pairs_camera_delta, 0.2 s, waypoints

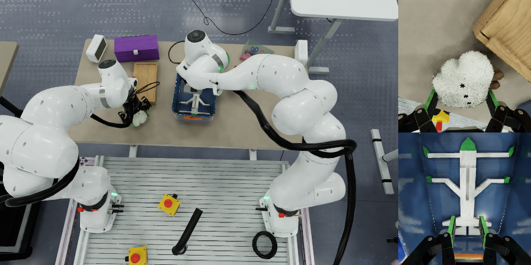R -11 -222 1269, -1 41 91, -100 -9 3, 46. L -277 -59 1245, 15 57 81, 78 -57 25, 85. Camera 1149, 2 -39 -92

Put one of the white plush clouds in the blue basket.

R: position x=+4 y=-14 z=-23 rotation rx=-0.4 ry=-0.3 rz=+0.1 grip=+40 | L: position x=+0 y=+0 z=+0 grip=-40
